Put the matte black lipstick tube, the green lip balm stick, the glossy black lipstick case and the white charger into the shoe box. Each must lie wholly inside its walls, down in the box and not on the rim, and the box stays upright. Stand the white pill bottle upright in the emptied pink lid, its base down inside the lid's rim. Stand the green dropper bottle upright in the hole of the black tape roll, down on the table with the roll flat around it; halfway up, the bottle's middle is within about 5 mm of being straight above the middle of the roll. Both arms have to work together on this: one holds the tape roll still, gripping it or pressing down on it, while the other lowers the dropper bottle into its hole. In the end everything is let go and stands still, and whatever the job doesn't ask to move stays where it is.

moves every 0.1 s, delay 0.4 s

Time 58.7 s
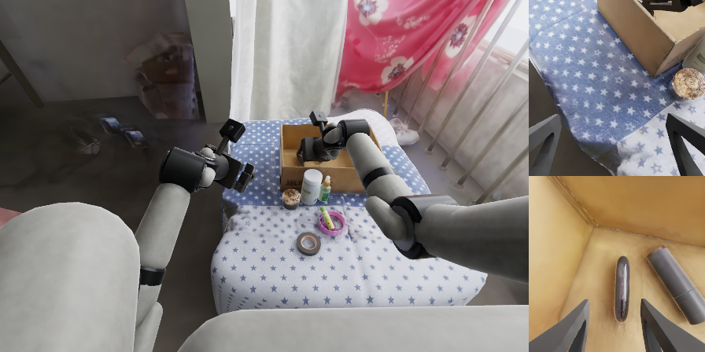C545 R530636411463574556593525528040e555575304 L483615373540567562583502444089e446599264

R500477496501500499500
R504470482502501496500
R507473466502502492500
R509482452501501491500
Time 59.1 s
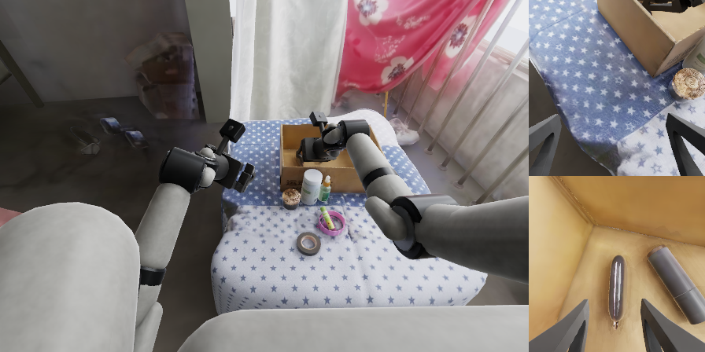C545 R530635411463574556592525529040e556577302 L483615373540567562583502444089e446599264

R510487449501501491500
R510487456502502491500
R507489462502501492500
R506492466501501493500
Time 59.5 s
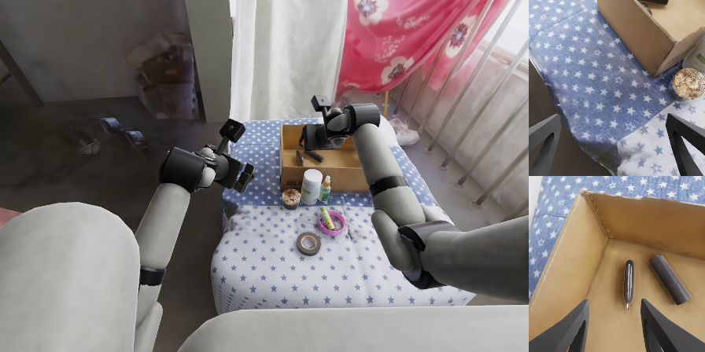C545 R530619402468573561594516530040e559586294 L483615373540567562583502444089e446599264

R508499464501501492500
R506503462502501492500
R507508462501501492500
R508516464501502492500
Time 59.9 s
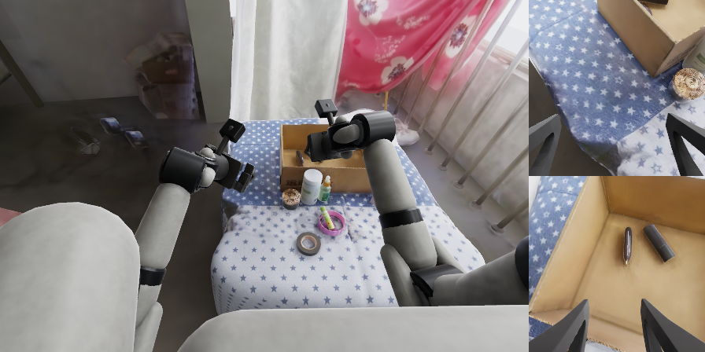C545 R533612386476573564596505529040e562596282 L483615373540567562583502444089e446599264

R507520466501501493500
R506525465500501494500
R506517477501501495500e500510473
R504515478501501495500e498509472
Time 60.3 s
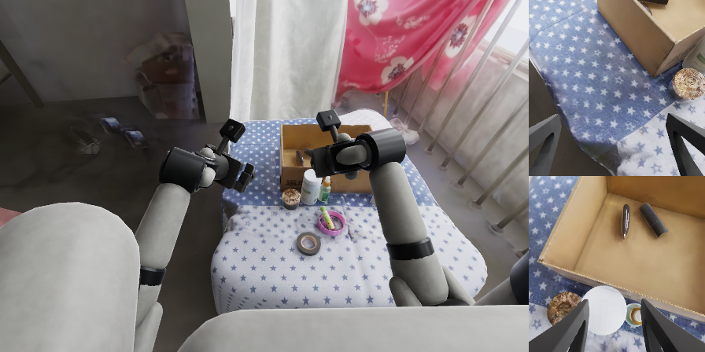C545 R535613373484573567596495529040e565601272 L483615373540567562583502444089e446599264

R502515475502500496500
R502517473501500496500
R506518477500501495500
R503509488501501497500
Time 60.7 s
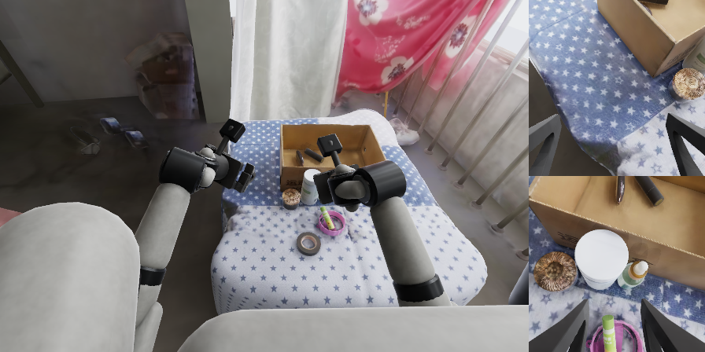C545 R537620363490573568595487527040e567605260 L483615373540567562583502444089e446599264

R503508494
R503510496501501498500
R503512495501501497500e493504488
R503512496501501497500e492504489
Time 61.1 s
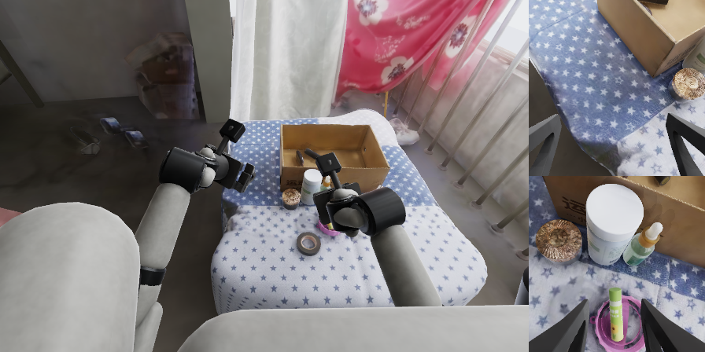C545 R537626354493573568595484528040e568607251 L483615373540567562583502444089e446599264

R498512496
R499510497
R500509497500500499500
R502509497
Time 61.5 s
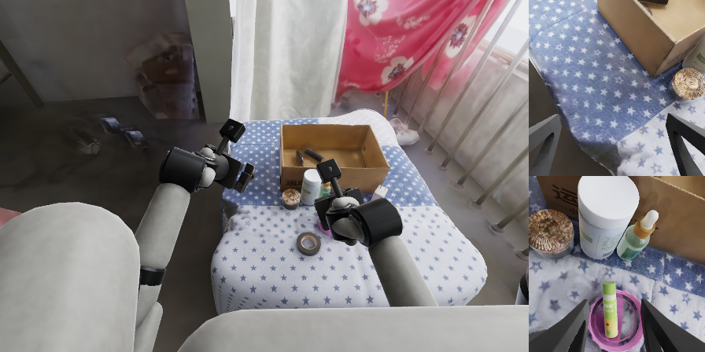C545 R539629354496571570594479526040e567607248 L483615373540567562583502444089e446599264

R502507497
R501505498e495502496
R501503499e494502497
R498502499
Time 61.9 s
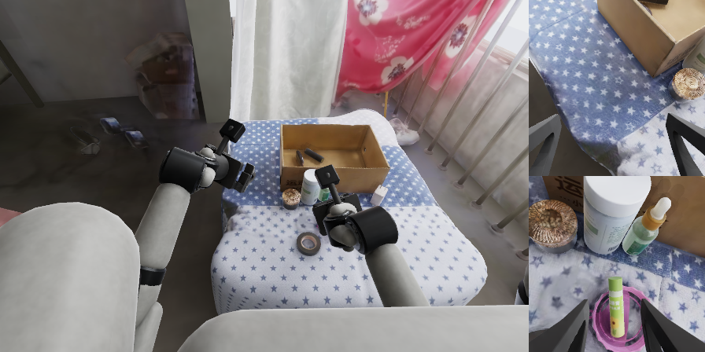C545 R538632353496571570594480526040e566608245 L483615373540567562583502444089e446599264

R499502499
R499502499
hold
hold
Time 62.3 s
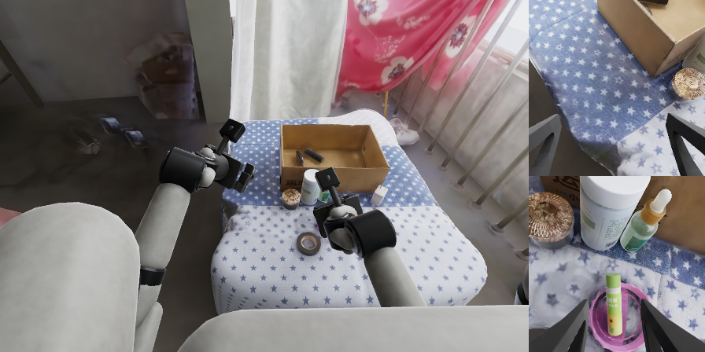C545 R539633353497571570594479526040e566608244 L483615373540567562583502444089e446599264

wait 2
R500503508501499499485
R500505515501498498485
R501504512501498499492
R501500513
R501504511
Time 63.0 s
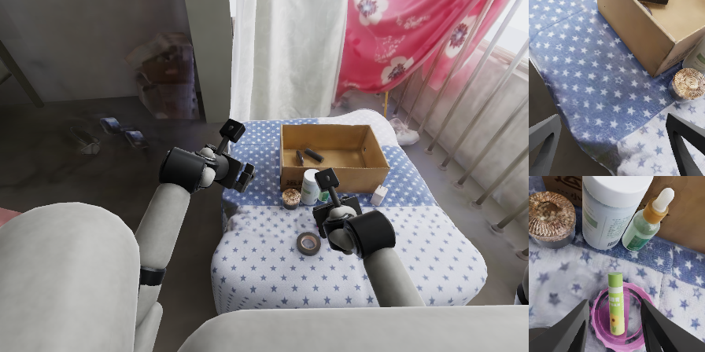C545 R539634353496571570594479526034e565608245 L483615373540567562583502444089e446599264

R501507510
R501503507
R501502507
R501503508
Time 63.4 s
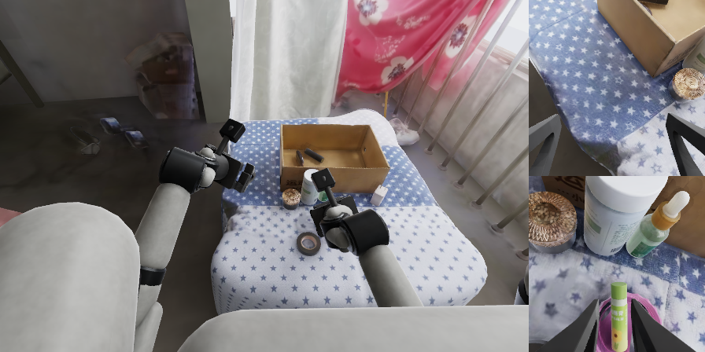C545 R538637356496571570593478528025e565608247 L483615373540567562583502444089e446599264

R502504508
R501504508
R501503508
R501501506
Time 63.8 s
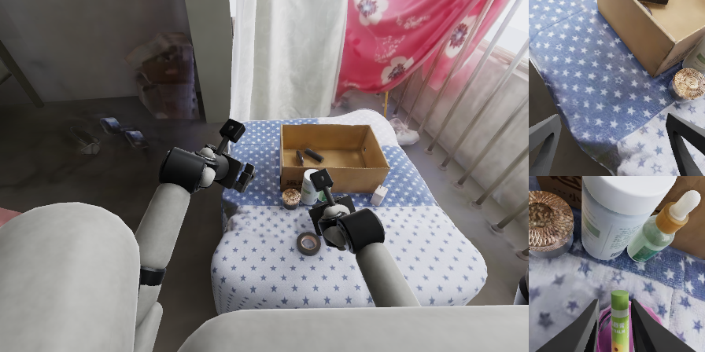C545 R538639358496571570593478528025e564608248 L483615373540567562583502444089e446599264

R502499504
R501499503
R501499502
R501499502
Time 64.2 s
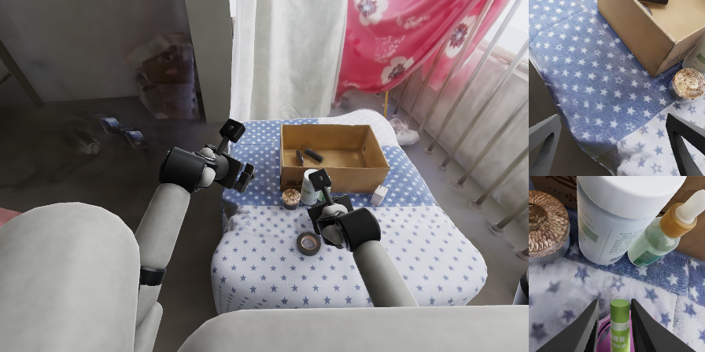C545 R538640360496571570593478528025e564608249 L483615373540567562583502444089e446599264

hold
hold
hold
hold
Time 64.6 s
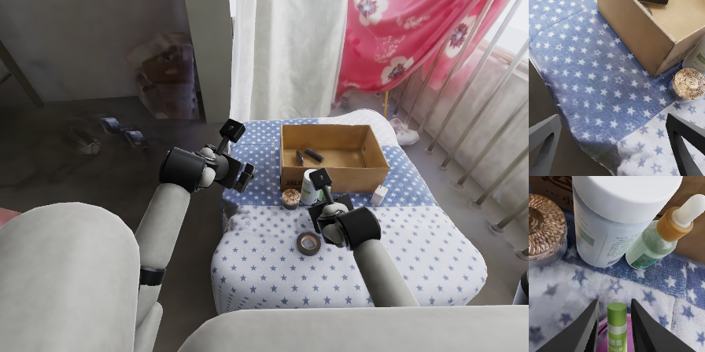C545 R538640360496571571593478528025e564608250 L483615373540567562583502444089e446599264

R500501500500499500495
R500502500500499500495
R500501500500500500491
R500501500500500500491
R500501499500500500492
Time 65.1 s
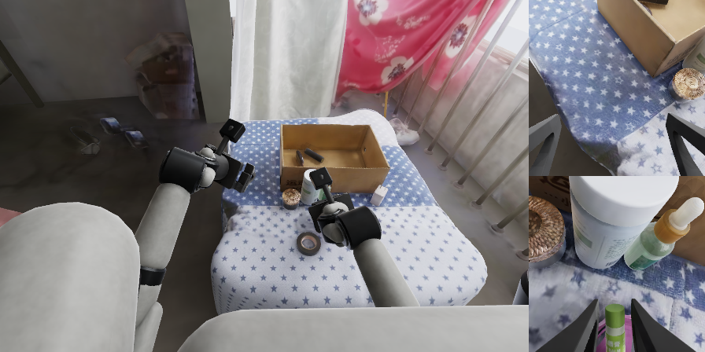C545 R538640361496571571593478528023e564608250 L483615373540567562583502444089e446599264

R500501499500500499494
R500502499500500499495
R500502499500500500495
R501490500500500500505
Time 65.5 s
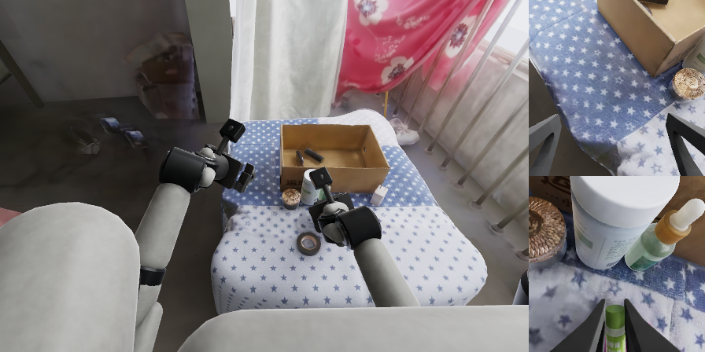C545 R538640361495571571593478528013e564608250 L483615373540567562583502444089e446599264

R500479499
R500461501
R498451501
R500445505500500500500
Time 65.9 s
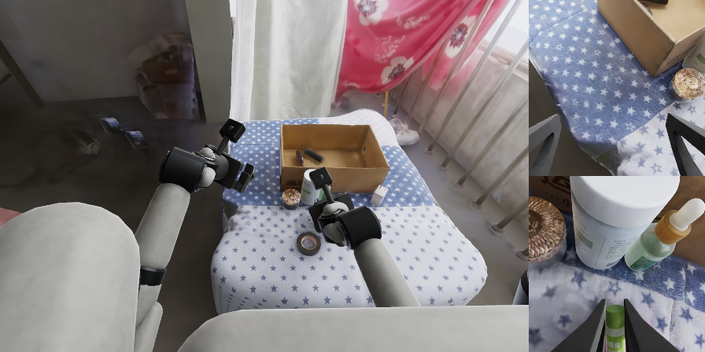C545 R538639361496571571593477528013e565607251 L483615373540567562583502445089e446599264

R502445509499500499500
R506459520
R508472530
R513485530
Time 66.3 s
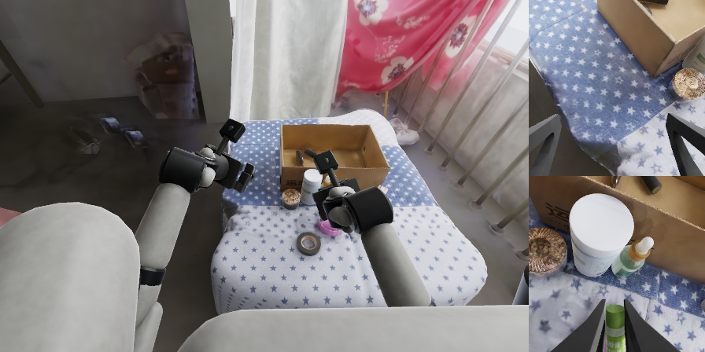C545 R540622361497571570593477527013e566606257 L483615373540567562583502444089e446599264

R513493530499500499500
R513496533
R514499534
R513498534
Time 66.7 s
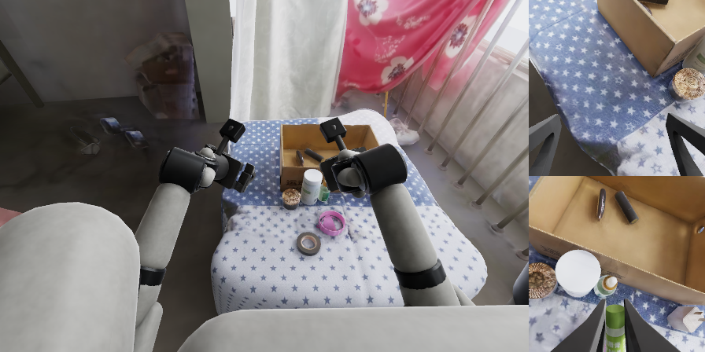C545 R543609370497571570593476528013e569601270 L483615373540567562583502444089e446599264

R512498535500499500500
R512499535
R512503534
R512507533500500500500
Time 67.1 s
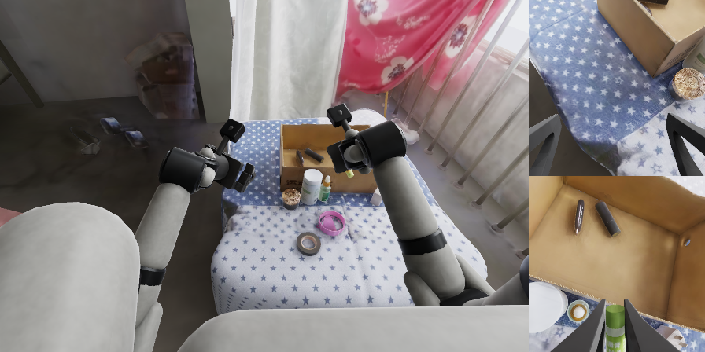C545 R549609383499572569593475528013e571596279 L483615373540567562583502444089e446599264

R511512531
R511515530
R510518529501500499500
R509522525
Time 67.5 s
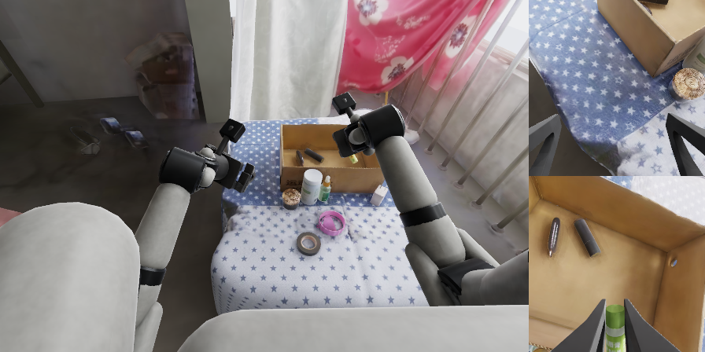C545 R555611396499573568592474528013e571590287 L483615373540567562583502444089e446599264

R508524523
R508524523500500499500
R506524521
R501513514
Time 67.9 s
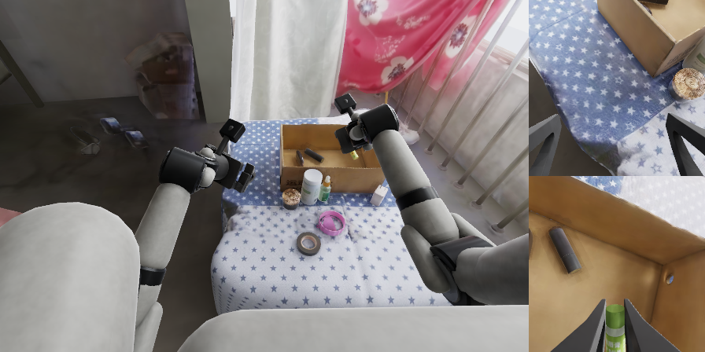C545 R559620407500573568592474528013e569585293 L483615373540567562583502444089e446599264

R499510508
R498512505
R499518502
R499515501
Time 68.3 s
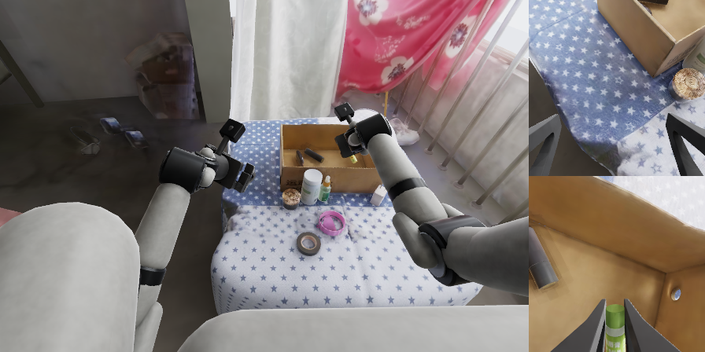C545 R563629414501574567592474528013e566581298 L483615373540567562583502444089e446599264

R499511501
R499506503
R500506503
R500507502
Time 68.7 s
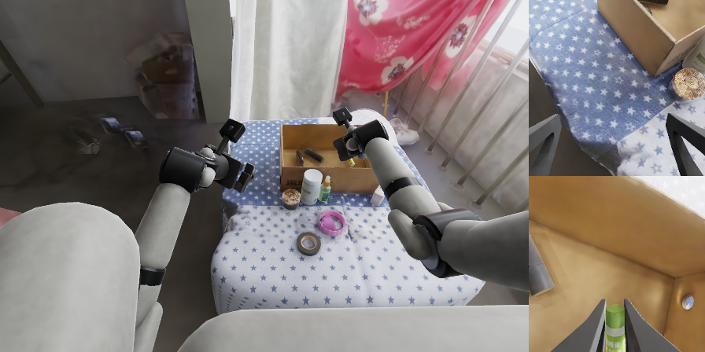C545 R563635415500574567592474529013e564579300 L483615373540567562583502444089e446599264

R499507502
R499506502
R499502502
R499499502
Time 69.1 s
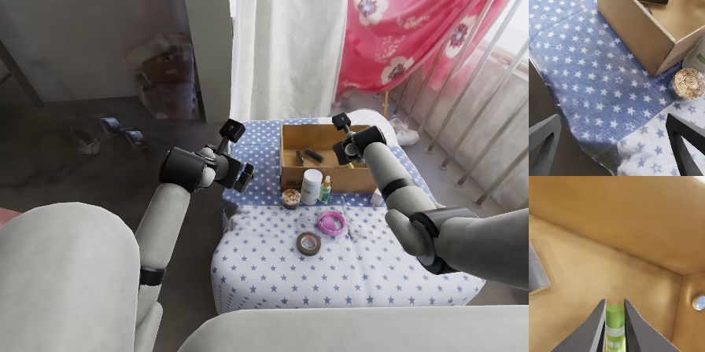C545 R563638415500574567592474529013e563579300 L483615373540567562583502444089e446599264

R499498502
R499499502
R499499502
hold
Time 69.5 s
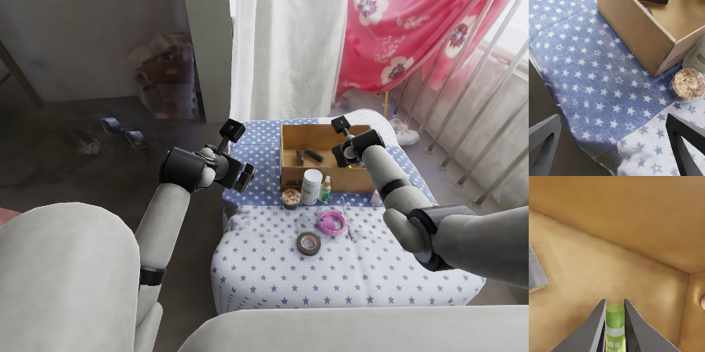C545 R563640415500574567592474529013e562578301 L483615373540567562583502445089e446599264

hold
hold
hold
hold
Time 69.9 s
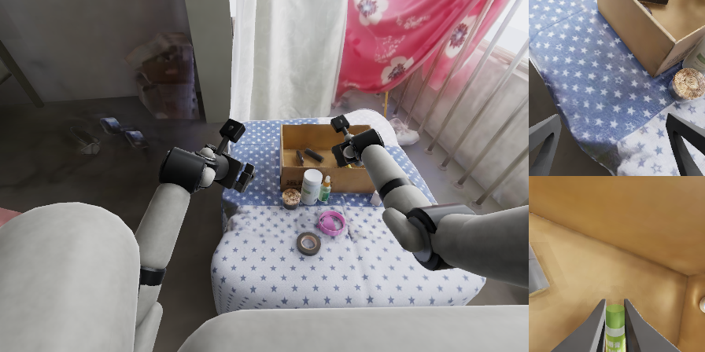C545 R562639416500573568592474529013e562578301 L483615373540567562583502444089e446599264

R500501500500500500540
R500501500500500500540
R501501500500500500538
R501501500500500500518
R500501500500500500506
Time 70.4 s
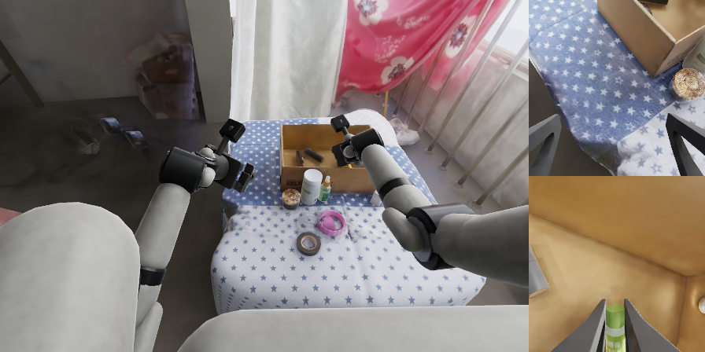C545 R562639416500573568592474528024e562578301 L483615373540567562583502445089e446599264

hold
hold
hold
R501490499
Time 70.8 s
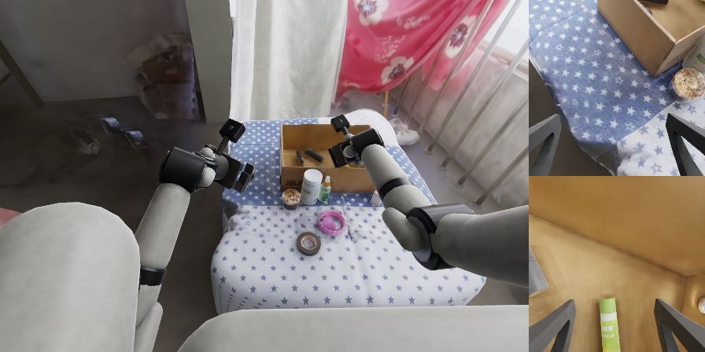C545 R562639416500573568592474528062e562578301 L483615373540567562583502445089e446599264

R501478498
R506466489499495502500
R508465479497490504500
R518469469495488504500
R522476463494488504500
R521483464495489503500
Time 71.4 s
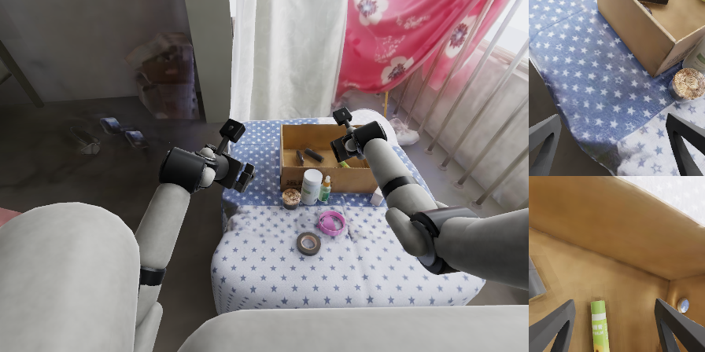C545 R562627417498572570592473530062e567579298 L483615373540567562583502445089e446599264

R519489465495490503500
R516497467495492503500
R518502466496492503500
R517505464496491503500
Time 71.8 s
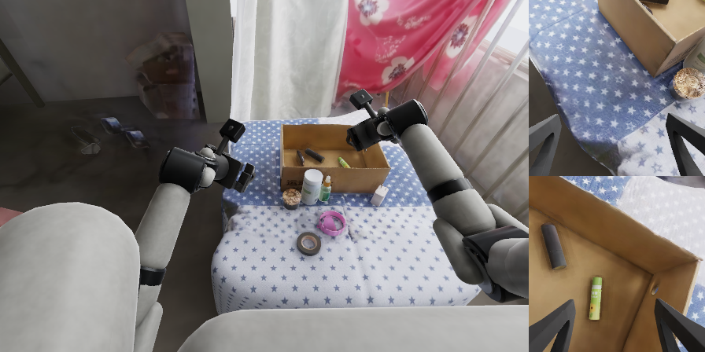C545 R568612405483574565586479546062e583581290 L483615373540567562583502444089e446599264

R517509465495491503500
R515513465495491503500
R513515465496491504500e514507470
R514520463495491504500e512508468
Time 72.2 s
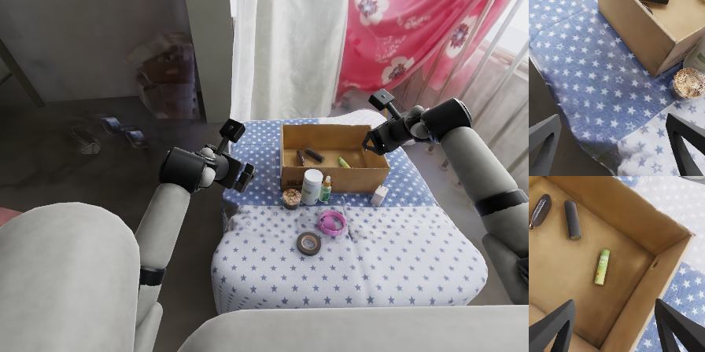C545 R576610393473576559581485557062e595580281 L483615373540567562583502445089e446599264

R506518475496494502500
R506519476496494502500
R506518475497493504500
R511517475497493503500
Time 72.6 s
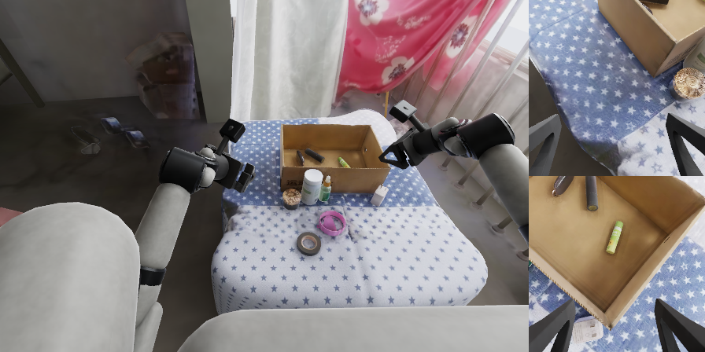C545 R583613381463576553574490566062e603580270 L483615373540567562583502445089e446599264

R506522475496494503500
R501521482496495503500
R501519489497497502500
R498516493498497502500
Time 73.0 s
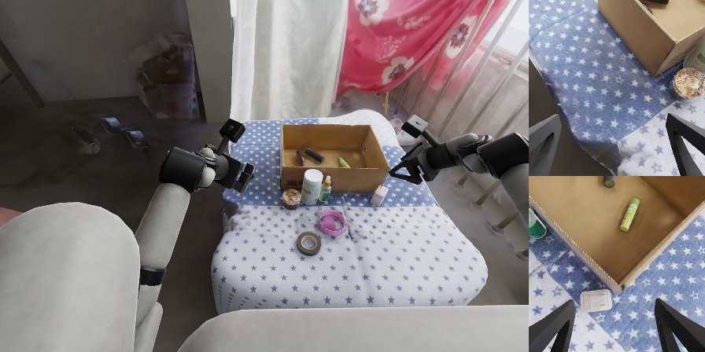C545 R587617374457577548569493572062e605581263 L483615373540567562583502444089e446599264

R497514493498497501500
R497515492497498501500
R497514493498498502500
R497513494498497502500
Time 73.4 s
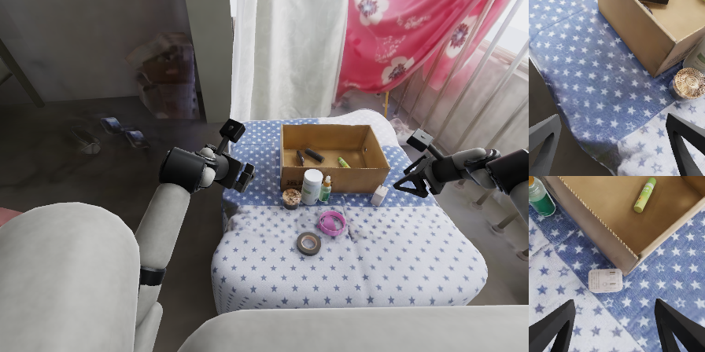C545 R588622370454577545566496575062e606582260 L483615373540567562583502445089e446599264

R497513494498498502500
R496511494498498501500
R497507496
R497506496
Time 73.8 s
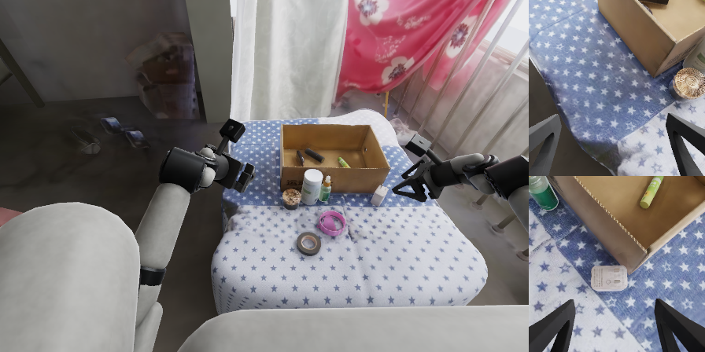C545 R588626369452576543564497577062e606582259 L483615373540567562583502445089e446599264

R498505496
R498505496
R498505496
R498504497
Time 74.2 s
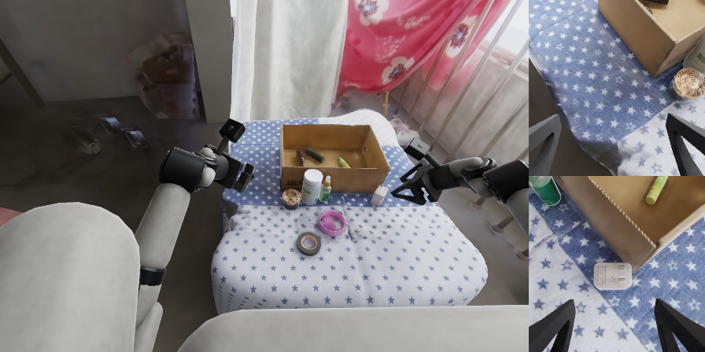C545 R588627369451577542563498577062e606583259 L483615373540567562583502445089e446599264

R499503499
R499502499
hold
hold
hold
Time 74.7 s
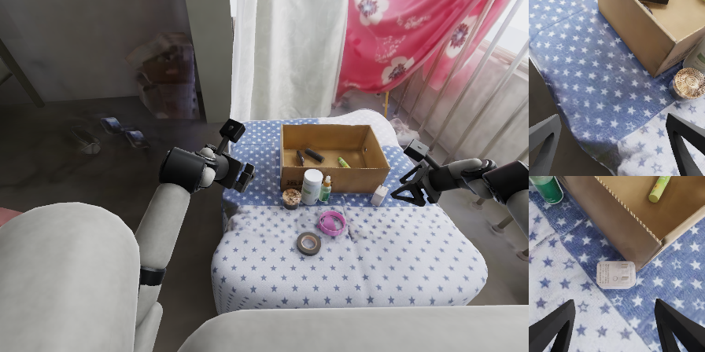C545 R587628368451577541563499578062e606583259 L483615373540567562583502445089e446599264

R501506502500500500493
R501511504501500500493
R500514506
R497512508
R496511510
R496509512
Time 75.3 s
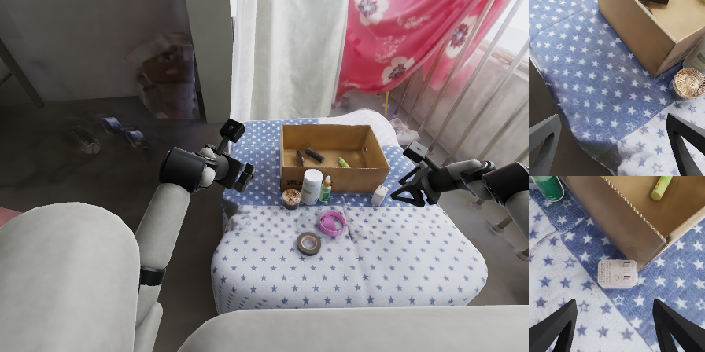C545 R587631367450577540562500578055e605583259 L483615373540567562583502445089e446599264

R495509511
R495508509
R496505509
R498502507
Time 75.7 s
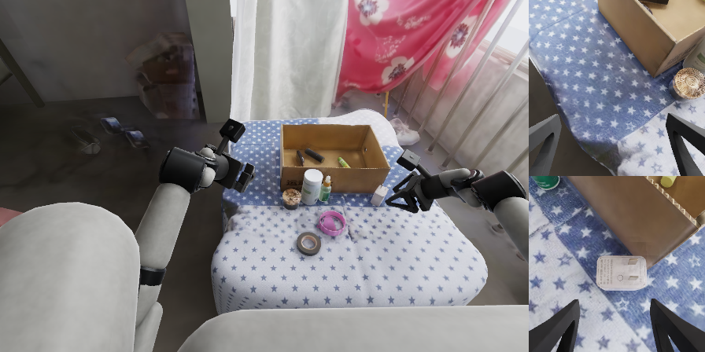C545 R585637369450577539562501578055e604585261 L483615373540567562583502445089e446599264

R498501507
R498502507
R496504507
R496505507
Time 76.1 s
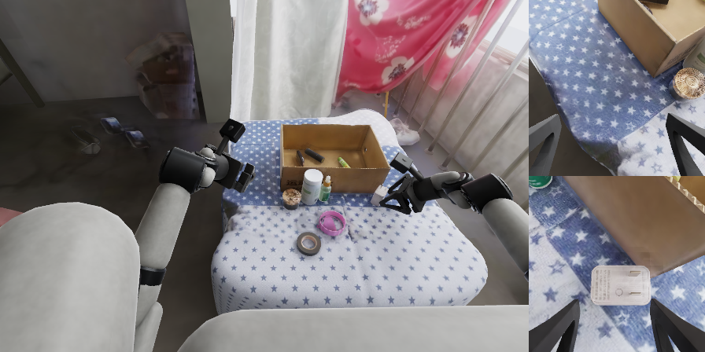C545 R584640370449577539562501578055e602586263 L483615373540567562583502445089e446599264

R498503506
R500500505
R501498505
R501498505
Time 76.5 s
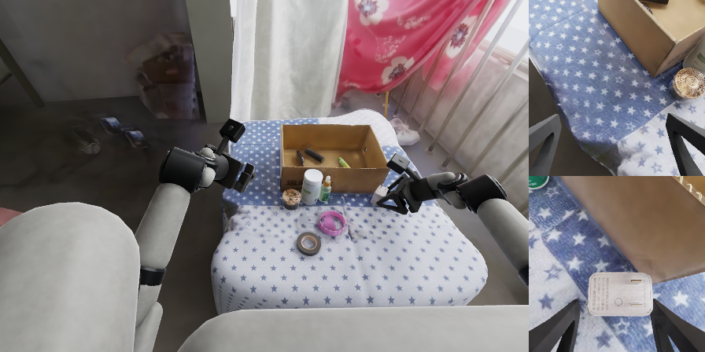C545 R582642371450577539562501578055e601586264 L483615373540567562583502445089e446599264

R500498504
R500499502
hold
hold
